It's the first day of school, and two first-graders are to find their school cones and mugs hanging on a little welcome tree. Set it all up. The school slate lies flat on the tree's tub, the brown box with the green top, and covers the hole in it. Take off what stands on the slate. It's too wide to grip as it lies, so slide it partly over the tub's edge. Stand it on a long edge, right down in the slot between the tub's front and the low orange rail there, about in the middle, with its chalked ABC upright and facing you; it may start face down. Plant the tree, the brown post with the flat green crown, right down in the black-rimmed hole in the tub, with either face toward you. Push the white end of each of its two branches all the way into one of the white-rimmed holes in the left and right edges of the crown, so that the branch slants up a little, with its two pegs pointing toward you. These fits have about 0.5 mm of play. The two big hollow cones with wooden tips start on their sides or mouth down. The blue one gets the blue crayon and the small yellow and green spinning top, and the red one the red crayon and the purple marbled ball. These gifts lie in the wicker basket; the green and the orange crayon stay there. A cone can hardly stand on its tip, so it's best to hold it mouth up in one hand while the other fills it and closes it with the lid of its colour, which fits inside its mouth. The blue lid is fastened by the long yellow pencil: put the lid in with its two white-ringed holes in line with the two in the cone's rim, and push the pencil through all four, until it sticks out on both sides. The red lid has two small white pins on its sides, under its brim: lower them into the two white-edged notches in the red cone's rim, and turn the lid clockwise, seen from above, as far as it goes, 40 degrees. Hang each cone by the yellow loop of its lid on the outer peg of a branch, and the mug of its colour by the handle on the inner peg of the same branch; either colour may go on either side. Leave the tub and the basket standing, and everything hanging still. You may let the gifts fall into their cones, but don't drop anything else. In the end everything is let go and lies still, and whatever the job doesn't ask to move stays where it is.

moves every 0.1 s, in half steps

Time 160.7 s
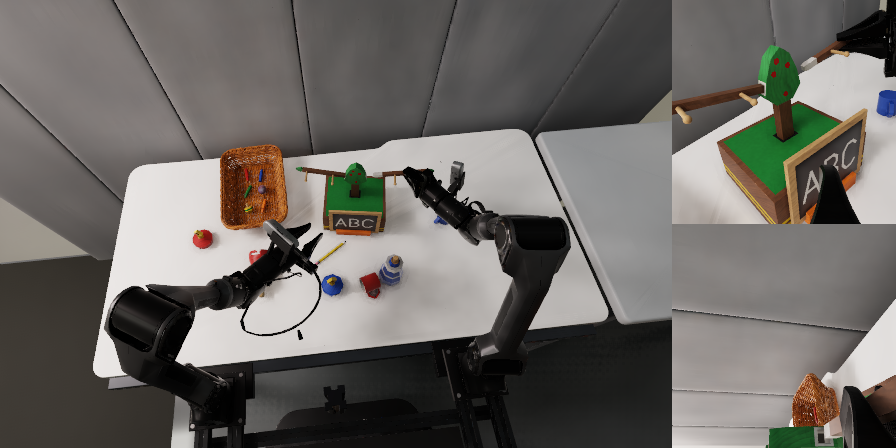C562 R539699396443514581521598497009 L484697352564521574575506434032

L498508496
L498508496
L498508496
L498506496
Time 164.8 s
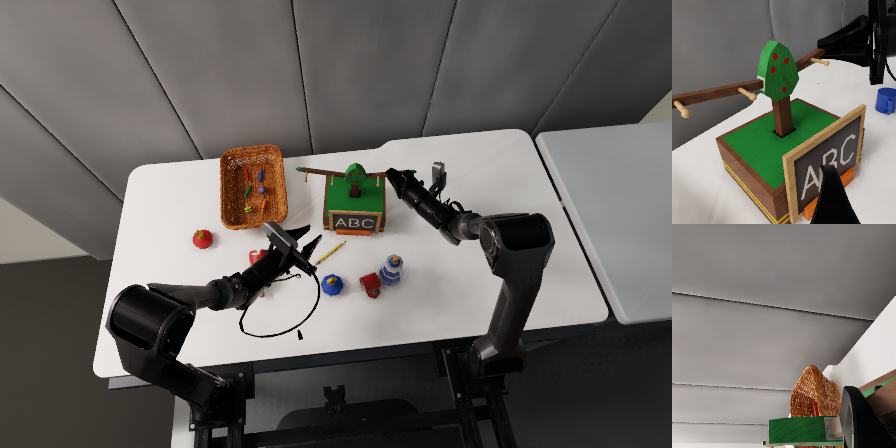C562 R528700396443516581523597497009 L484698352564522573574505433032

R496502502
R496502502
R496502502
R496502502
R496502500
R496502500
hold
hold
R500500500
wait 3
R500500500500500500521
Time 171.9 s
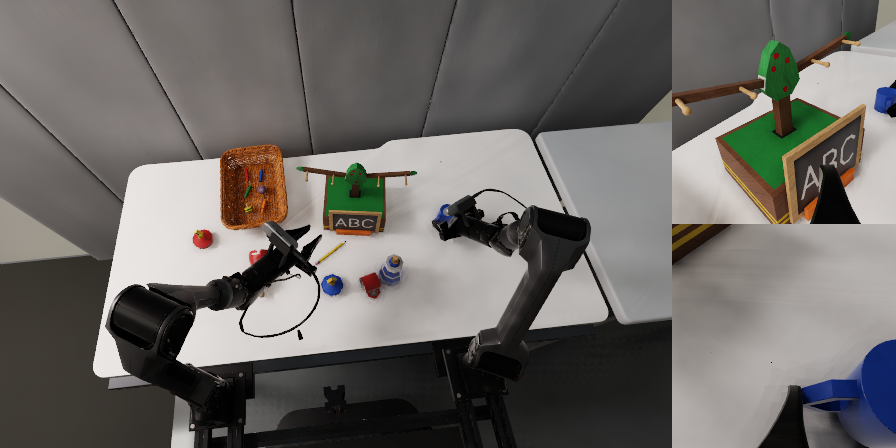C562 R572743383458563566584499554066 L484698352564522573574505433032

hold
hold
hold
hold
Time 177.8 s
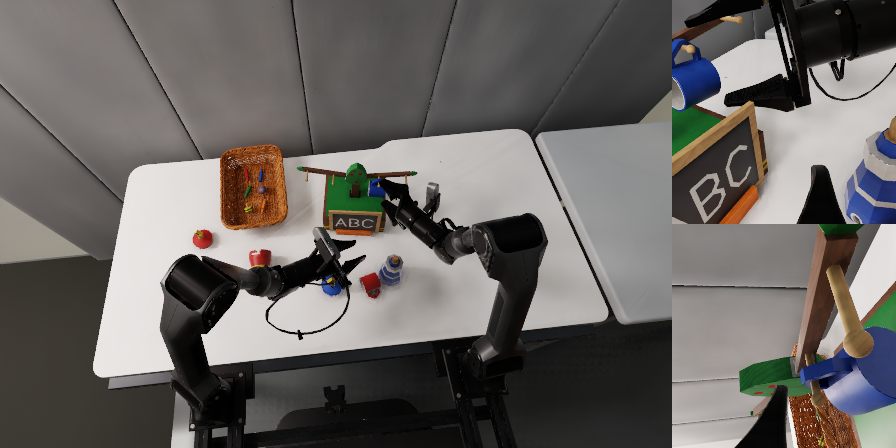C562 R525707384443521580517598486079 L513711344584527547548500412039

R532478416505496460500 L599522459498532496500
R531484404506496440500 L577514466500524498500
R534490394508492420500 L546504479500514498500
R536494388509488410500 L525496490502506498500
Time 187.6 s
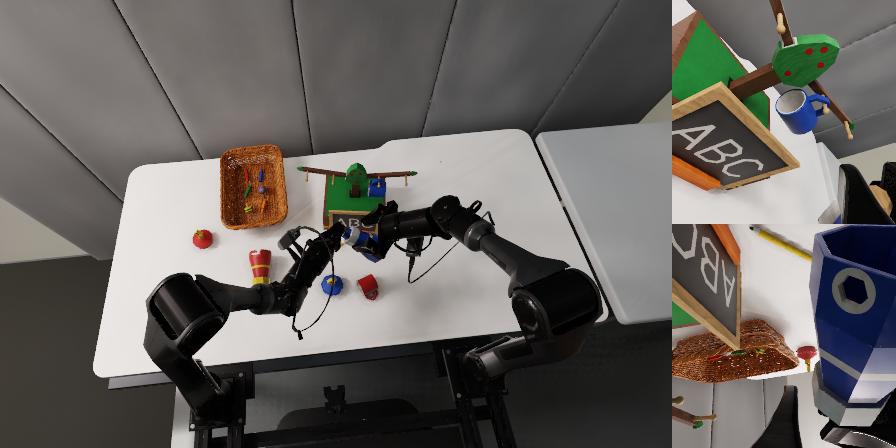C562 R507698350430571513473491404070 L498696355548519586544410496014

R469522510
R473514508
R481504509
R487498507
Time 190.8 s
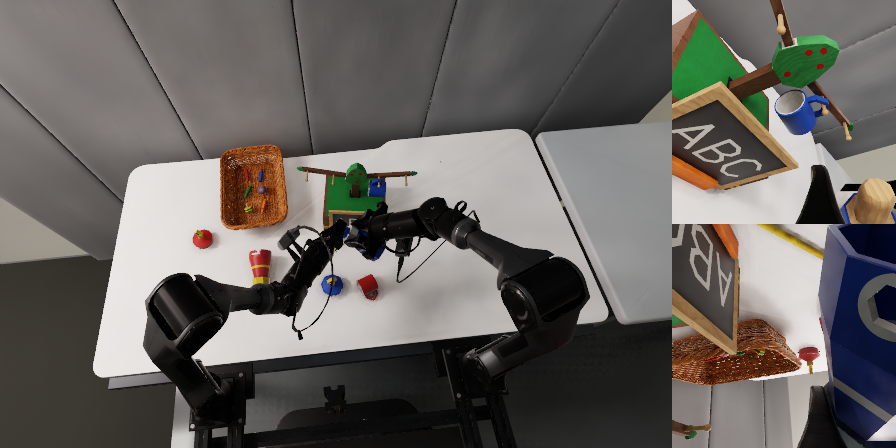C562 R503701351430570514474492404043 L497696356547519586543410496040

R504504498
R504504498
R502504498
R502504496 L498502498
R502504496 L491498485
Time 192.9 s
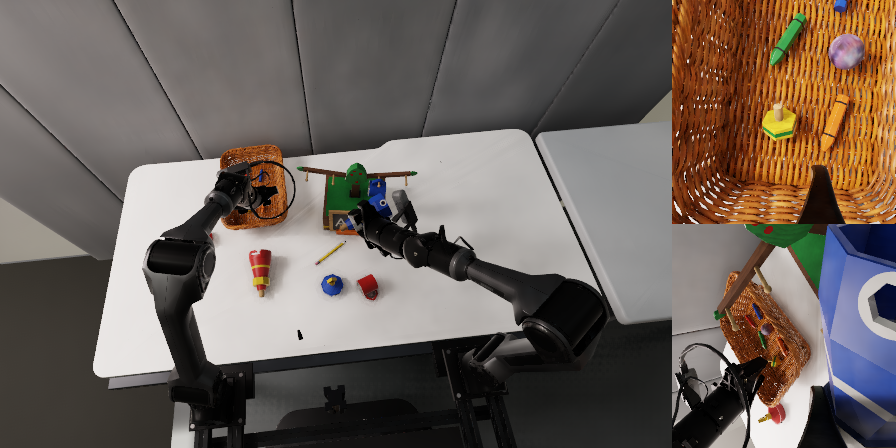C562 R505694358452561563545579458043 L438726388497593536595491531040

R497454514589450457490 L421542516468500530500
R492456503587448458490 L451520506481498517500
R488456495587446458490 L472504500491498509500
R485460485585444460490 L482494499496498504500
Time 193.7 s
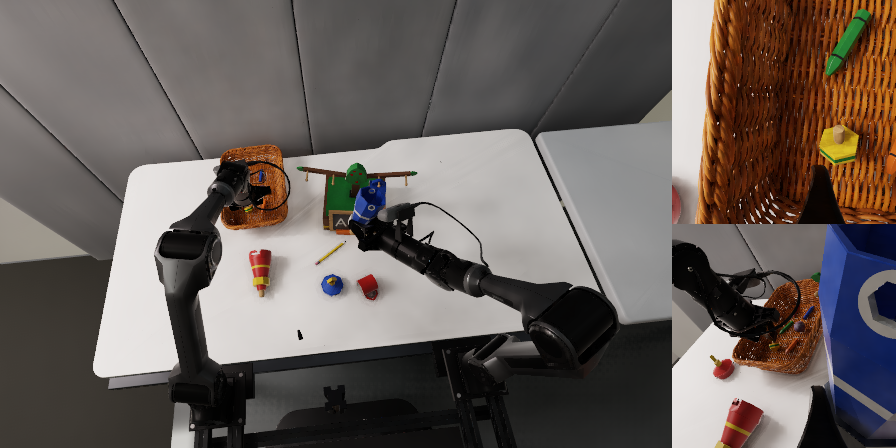C562 R506690352430529565571540558043 L431730389488596525595504529040

R497488438577432462490 L492498499
R505494434573432465490
R511500433569434467490
R514502443554446476490
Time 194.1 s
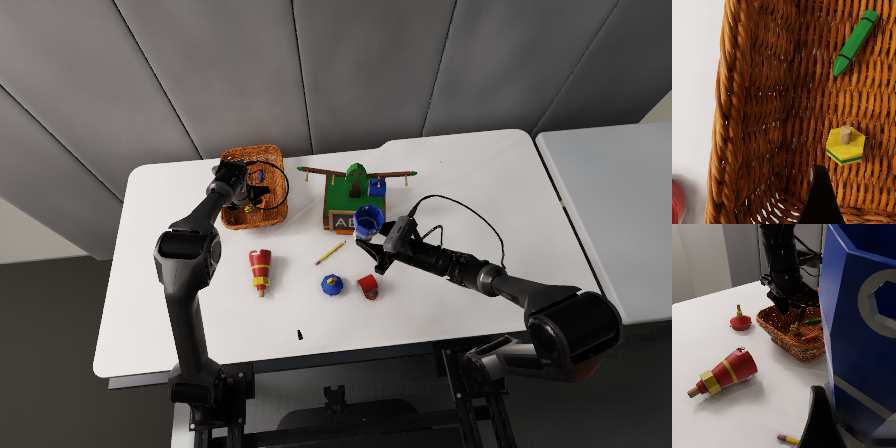C562 R509691343415524548549499587043 L430730389488596525595504530040

R512502451542456481490
R504498468523472492490
R500496478512484497490
R495494486504490502490
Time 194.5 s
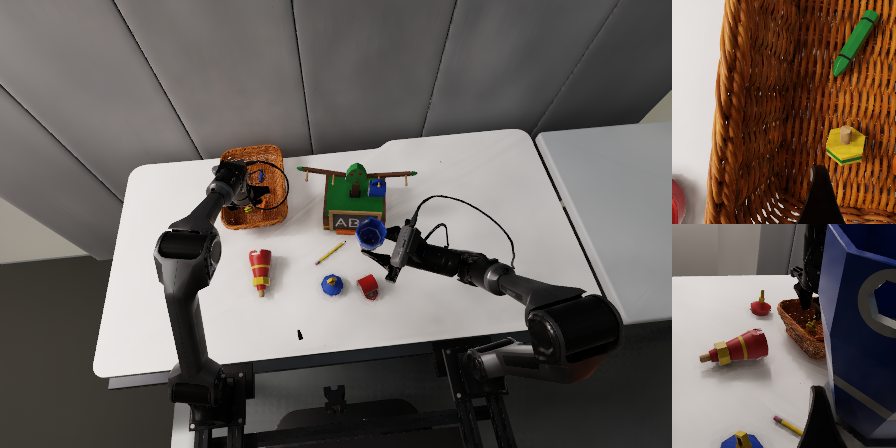C562 R511692339411524539537485592043 L430730389488596525595504530040

R495494490502494502490
R495492492502494504490
R495492492502494504490
R494494494
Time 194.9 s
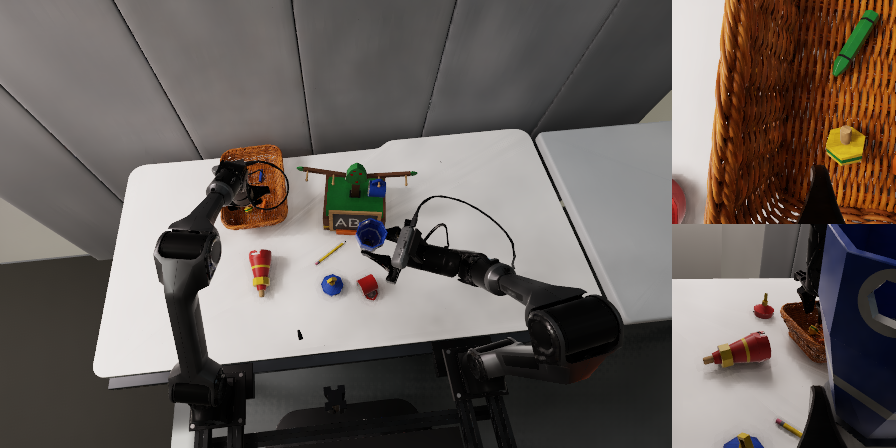C562 R511691338410523538535484592043 L430730389488596525595504530040

R496498496
hold
hold
hold
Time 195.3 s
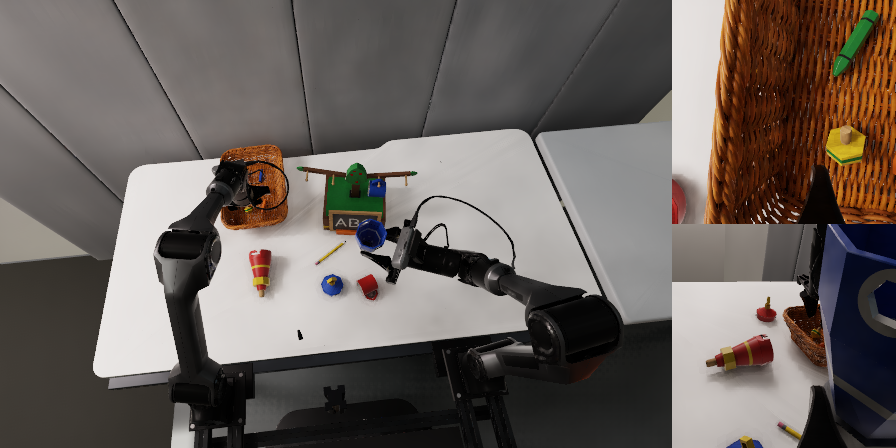C562 R511691338410522537534484593043 L430730389488596525595504530040

hold
L500512504
L497524508
L495540512
L495552516
L495548518
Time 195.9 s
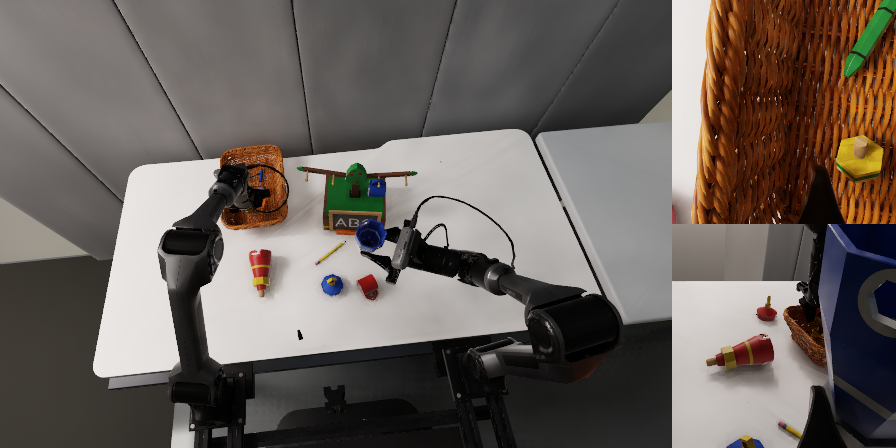C562 R511691338410522537534484593043 L429737390487596523595505530040

L497538516
L499522514
L499512512
L501506508
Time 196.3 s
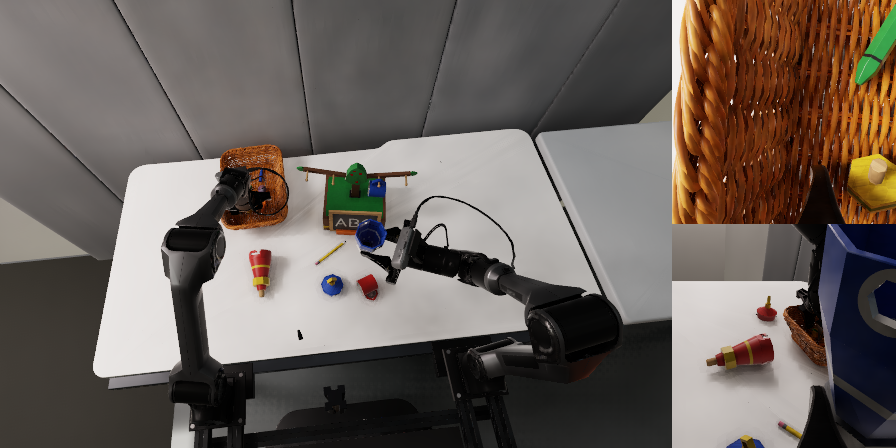C562 R511691338410522537534484593043 L429740391487596524595505530040

L502502506
L502502506504498500472
L502502504504498500472
L502502504504498500485
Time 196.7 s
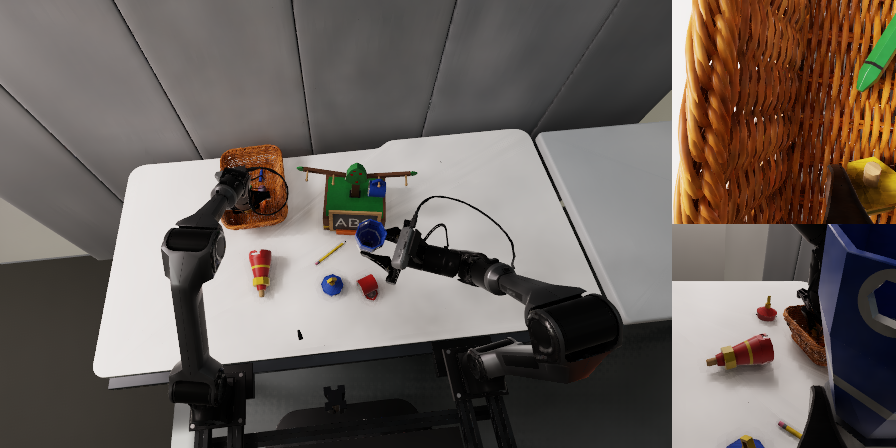C562 R511691338410522537534484593043 L429740392487596525595505530025

L502504502502498498488
L500504498500500500487
L500504496498500500488
L500504496
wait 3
R483512507496496498490 L500490498
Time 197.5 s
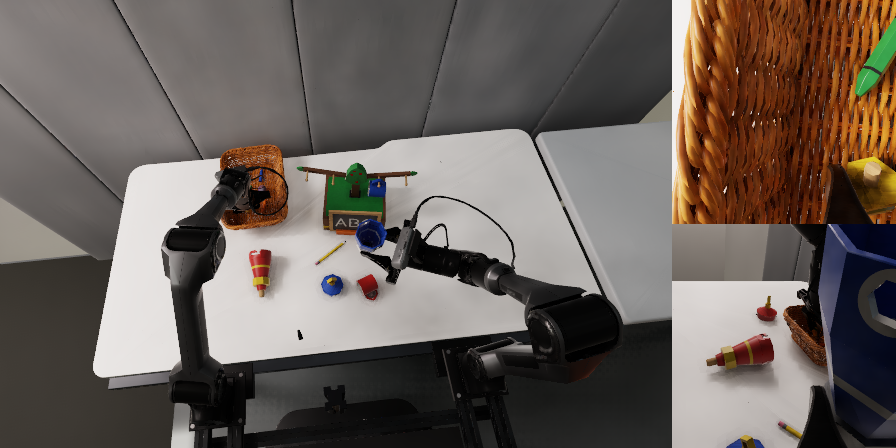C562 R511691338410523537534485593043 L429740392487596526595505530025

R469526512492490497490 L500476498
R445546516486484495490 L504454496500502500490
R431560517482480495490 L508432499500506500490
R425568510482478493490 L529410494502520504490
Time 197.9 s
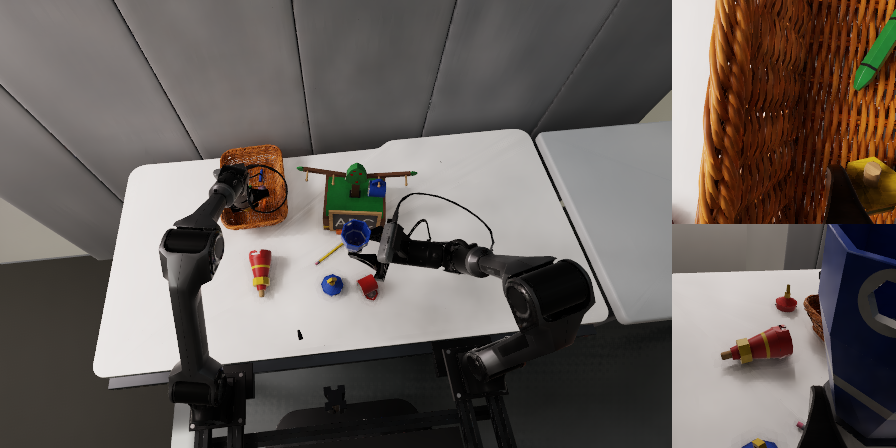C562 R502700340408528526525492597043 L428736391486596525596506529025

R427572507484480493490 L549400488500536506490
R442560502488484495490 L582396474499558508490
R454550497490488495490 L603394462497574512490
R474526498496494498490 L616396451499584512490
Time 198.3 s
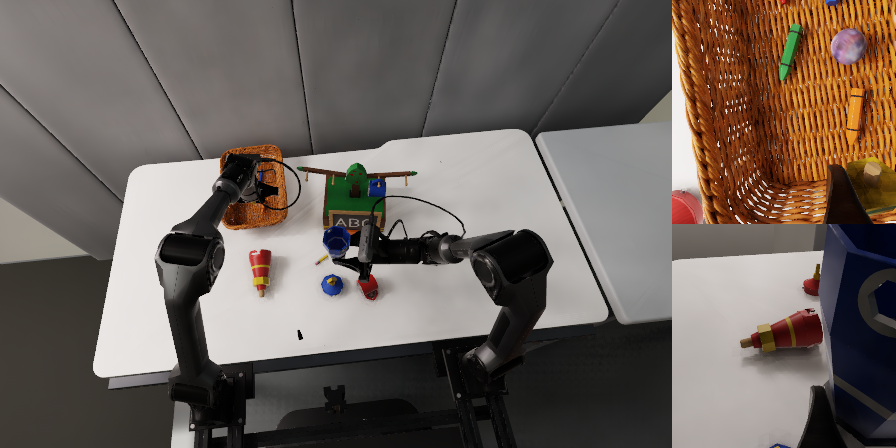C562 R494710340407532515516499599043 L440720387489596528599512498025

R486508501 L619400443501588514490
R494498504 L615402434503588512490
R496496504 L614404430507588513490
R496496504 L612406426511588513490
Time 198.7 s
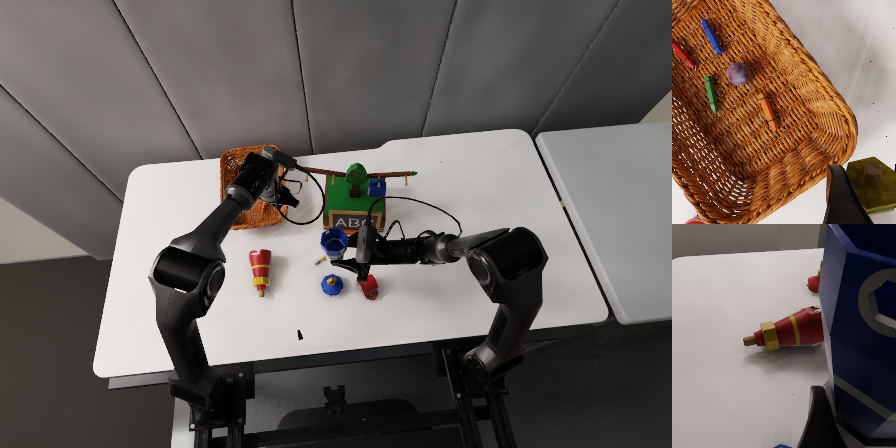C562 R493711340407533514515499599043 L459704378497594533585520452025

R496496502 L612408422513590511490
R496496502 L609410416515590511490
L607414412517590511490
L603420405521590510490
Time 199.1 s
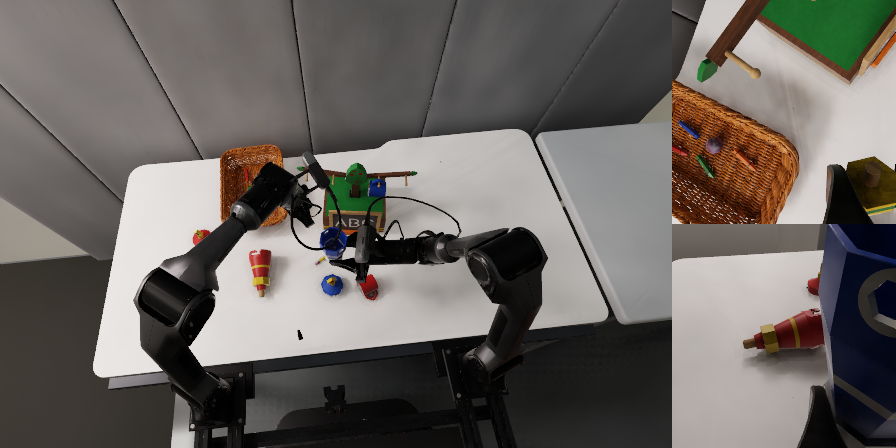C562 R492711340406532514515499599043 L476690365510591540550530419025

L602428399521592510490
L592446401519588511490
L583462406519584511490
L562488424515566509490
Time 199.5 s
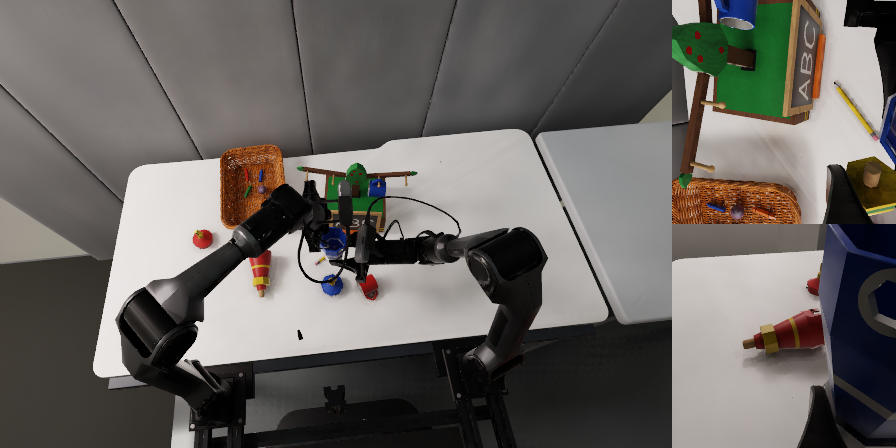C562 R492711340406532514515499599043 L489683351522589540508539408025

L546506443510550507490
L528512468506530502490
L519510481504516500490
L513502491504508496490
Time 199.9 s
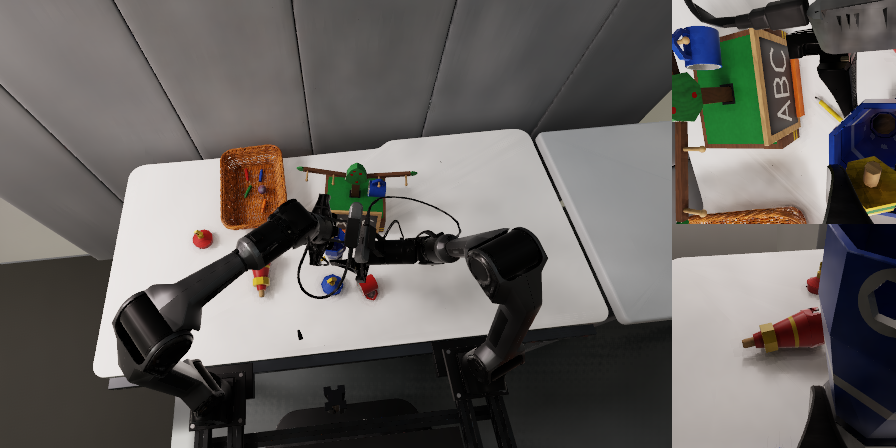C562 R492711340407533515515499599043 L493687344525589538487542410025

L513494493502504496490
L510488497502504496490
L508488497
L508488497
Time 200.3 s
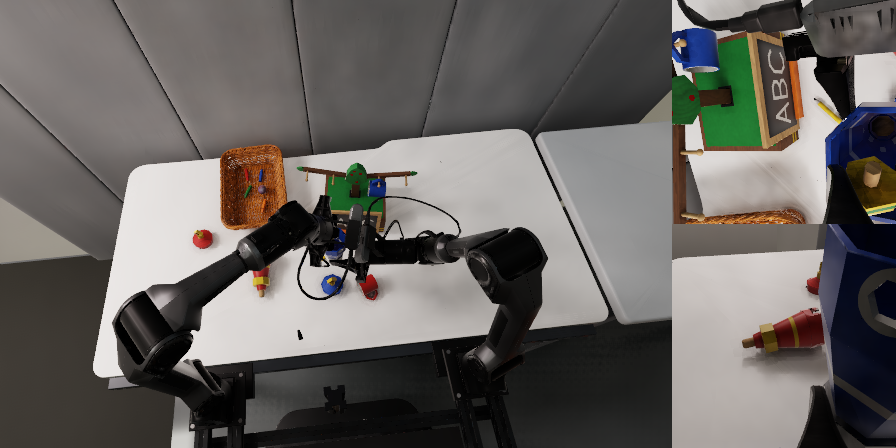C562 R492711340407533515515499599043 L494687344526589538487542410025

L508488497
L508488497
L508490499
L506492500
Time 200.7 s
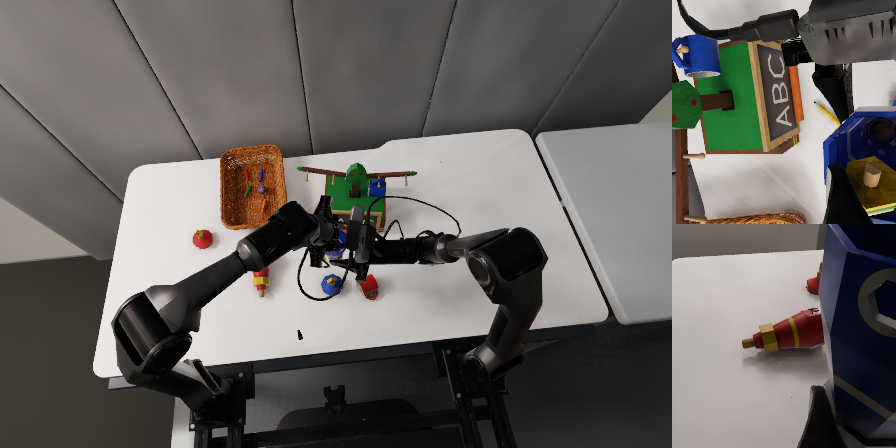C562 R492711340407533515515499599043 L494687344527589538486542410025

L504494500
L502496500
hold
hold
hold
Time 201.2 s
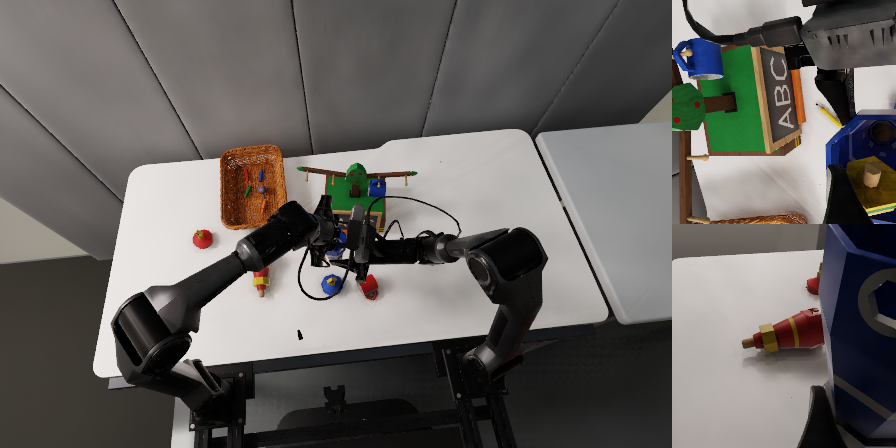C562 R492711340407533515515499599043 L495686344528588538486543411025

L500500500500500500523
L500500500500500500523
L500500500500500500514
hold
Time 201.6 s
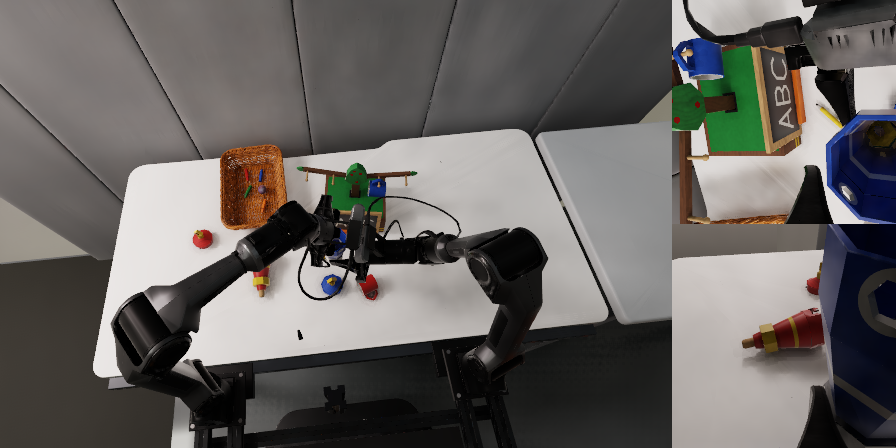C562 R492711340407533515515499599043 L495686344528588538486543411046

hold
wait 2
L498498500
L498496498
L492482501500496500500
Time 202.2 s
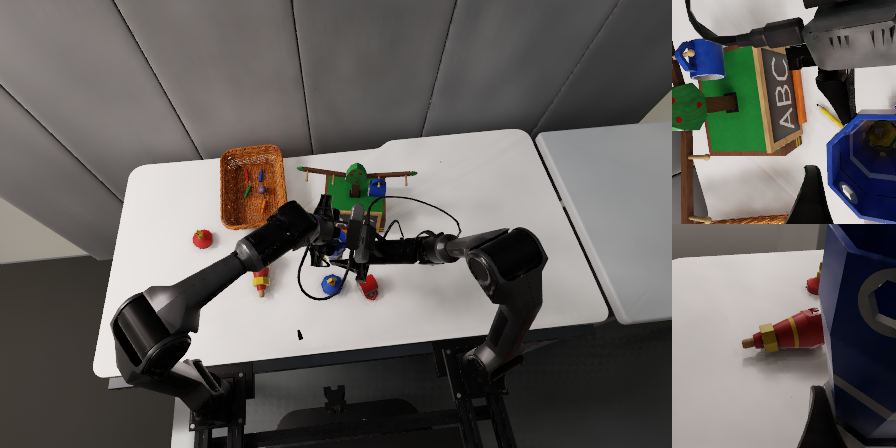C562 R492711340407533515515499599043 L495686344528588538486543411046

L486472503500494500500
L466466530500482498482
L448466554498470498482
L421486588494452496491
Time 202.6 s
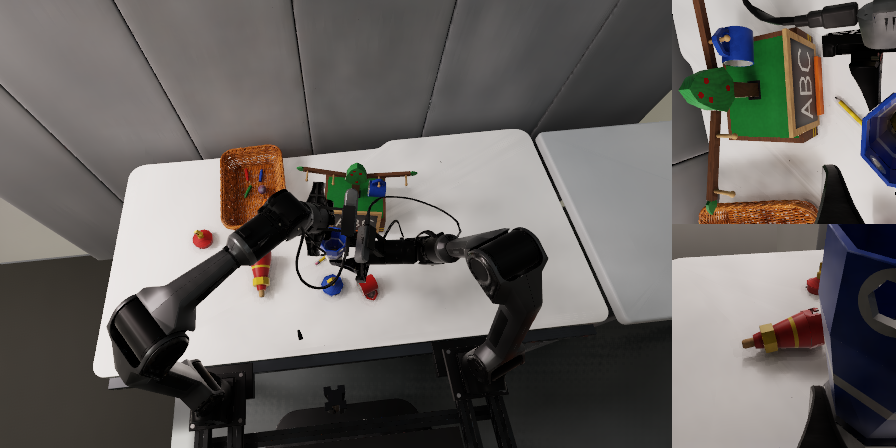C562 R492711340407533515515499599043 L491678350527586543496546411029

L407510611488438493500
L399548615483430491500
L395572611479426488500
L398594603477424484500
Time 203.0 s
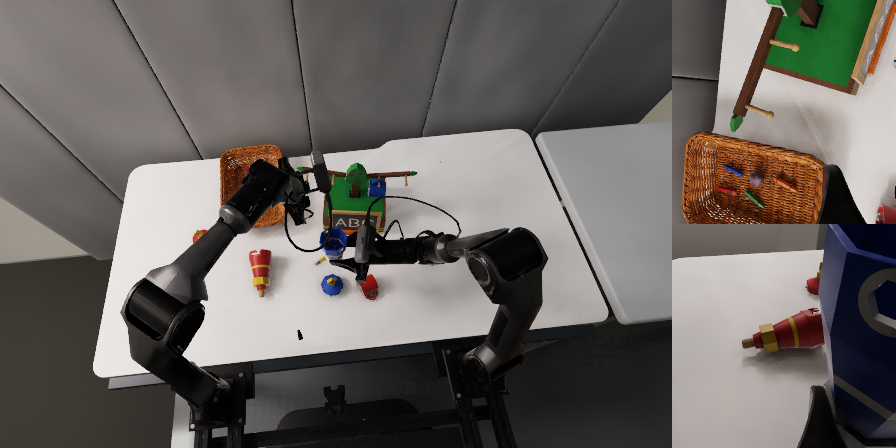C562 R492711340407533515515499599043 L477682367517587546528540413029

L404602599480422478500
L410610598484420475500
L416612598486420471500
L418612600490420469500
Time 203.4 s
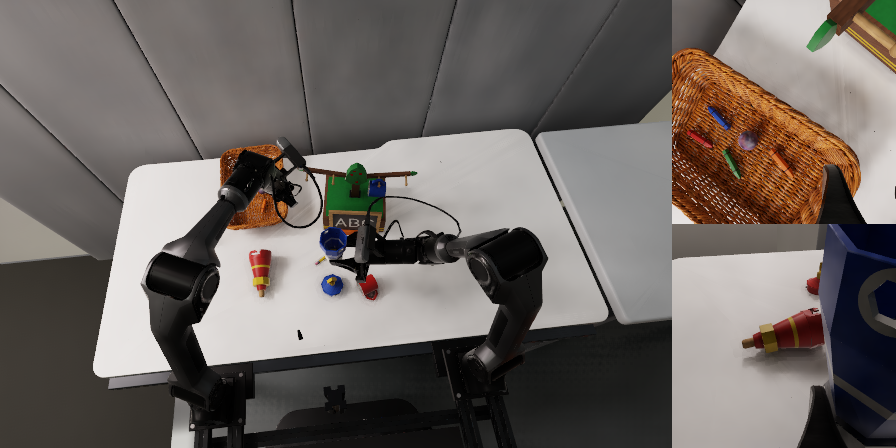C562 R492711340407533515515499599043 L462698383508590543567527431029

L418610602494420467500
L418608604498422468500
L418606606500424468500
L416598604504430468500
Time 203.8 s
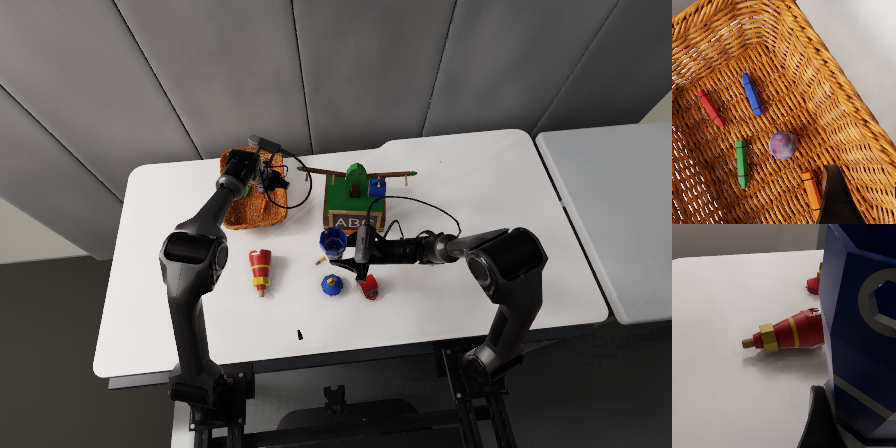C562 R492711340407533515515499599043 L448718402505589545595510471029

L416594598506434468500
L430574577506446474500
L442558558505458480500
L466534532503476488500
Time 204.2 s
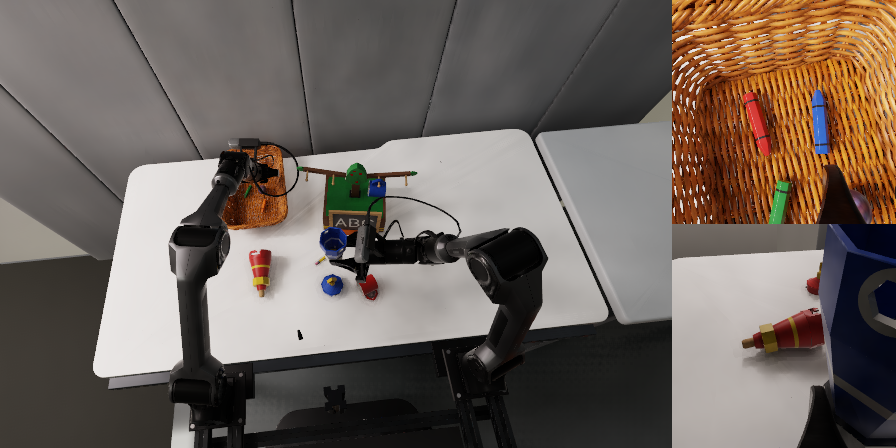C562 R492711340407533515515499599043 L438730415503587549600497498029

L481518515500488494500
L488510503500494498500
L490508499
L490510499
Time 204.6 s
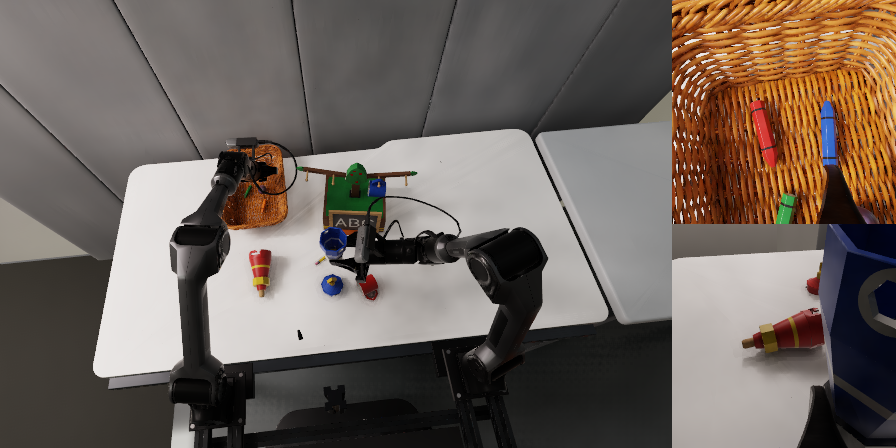C562 R492711340407533515515499599043 L437730416503586551600496501029

L490512497
L490510497
L492510497
L494508498
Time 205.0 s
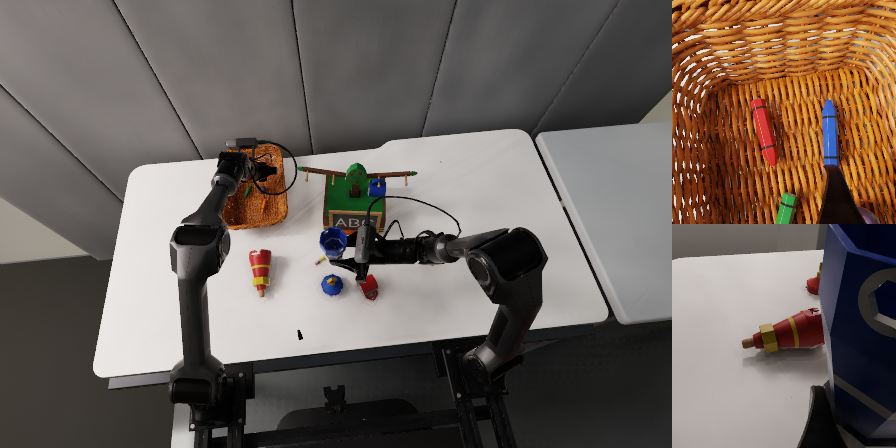C562 R492711340407533515515499599043 L437731416503586550600495502029

L496506498
L498504498
hold
hold
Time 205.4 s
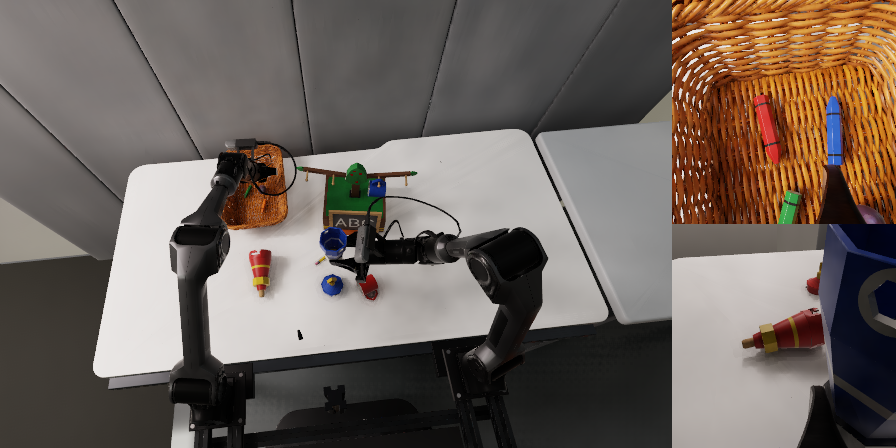C562 R492711340407533515515499599043 L436731416503587550600495502029

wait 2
L498510506
L495520512500504500500
L495530520
L494532528502506500500
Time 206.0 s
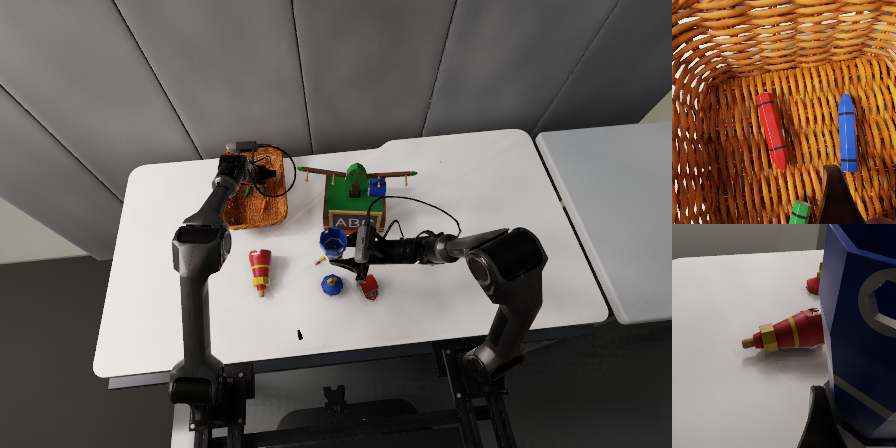C562 R492711340407533515515499599043 L435736417503587549600496502029

L500528528
L504524524
L503516518
L505508512
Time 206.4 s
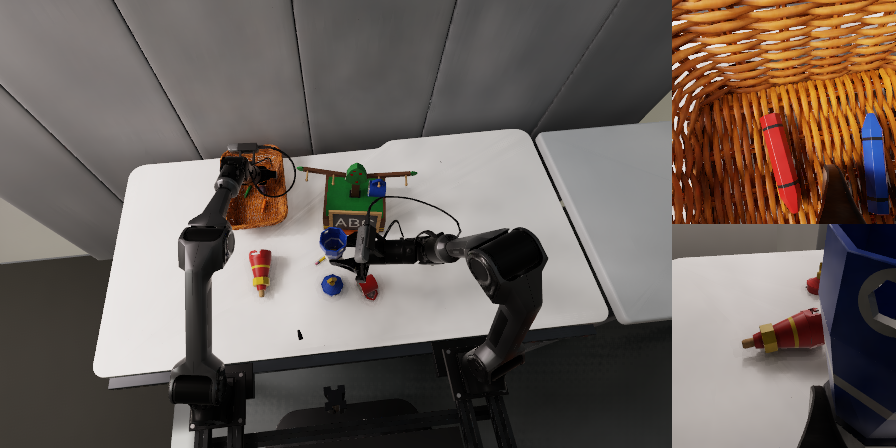C562 R492711340407533515515499599043 L434741421503586550600496501029

L504500506
L504498500
L504498498
L504498498
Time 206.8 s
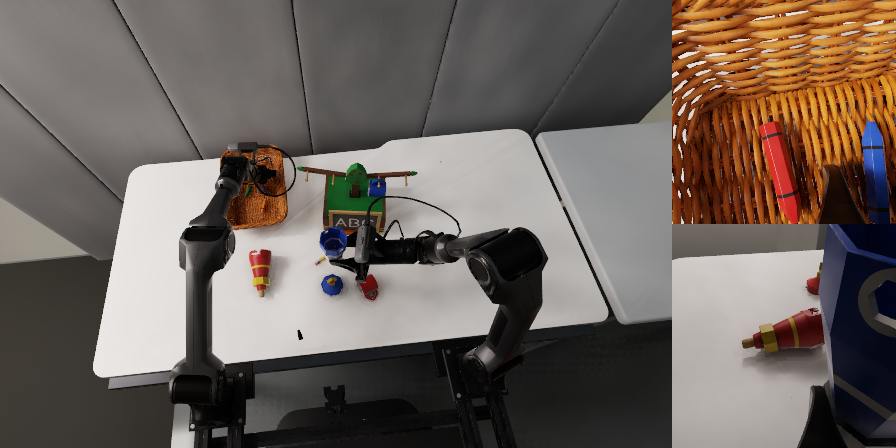C562 R492711340407533515515499599043 L434741422503586551600496501029

L504498498
L504498498
L502498498498502500472
L502498500498502500472
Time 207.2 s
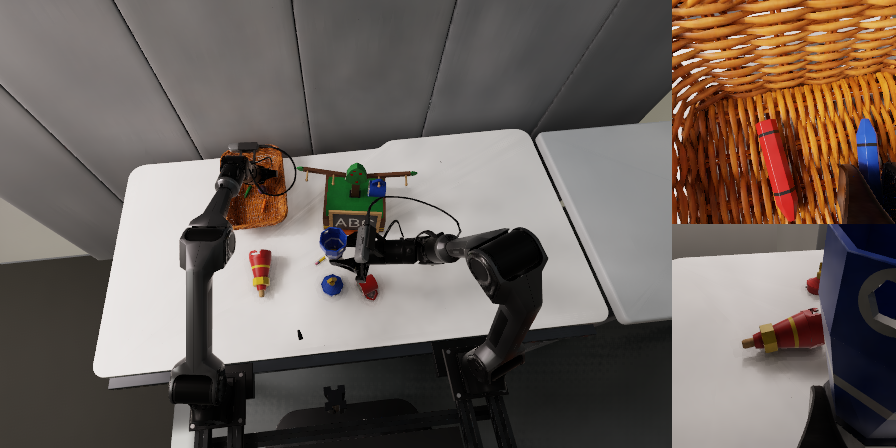C562 R492711340407533515515499599043 L435741421504587549600495500011

L500498500500502500487
L500498500500500500493
L500498502500500500493
L500498500500500500493
L500498500
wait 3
L500488500
L500474500
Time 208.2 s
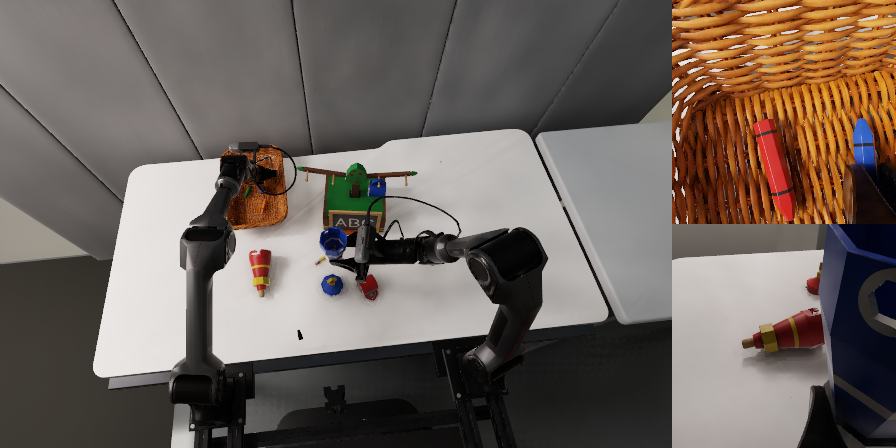C562 R492711340407533515515499599043 L435741421504587549600495499009

L502452496500498498493
L504432494
L520414479499490490493
L535412460495482482493
